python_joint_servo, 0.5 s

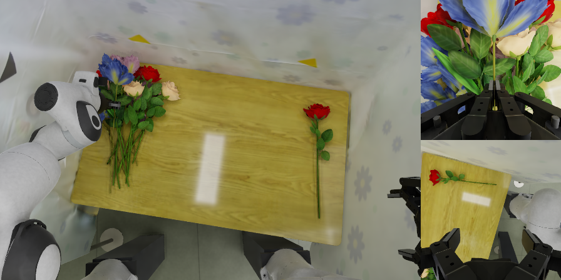R joints -2 -52 -5 -115 -5 64 36, 196 -370 596, 0 0 -100, -100 -2 0, 85. L joints -1 17 -2 -129 -26 159 -14, 597 266 128, 25 -19 -95, -21 -97 14, 1. Camera 250 -54 1112, 20 -1 -98, -6 -100 0
right.servo_j([-0.041, -0.901, -0.095, -2.013, -0.090, 1.119, 0.625])
right.gripper.move(0.085)
left.servo_j([-0.025, 0.295, -0.033, -2.252, -0.455, 2.772, -0.243])
left.gripper.move(0.001)

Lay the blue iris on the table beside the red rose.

left.servo_j([-0.052, 0.143, 0.004, -2.290, -0.370, 2.656, -0.334])
left.gripper.move(0.000)
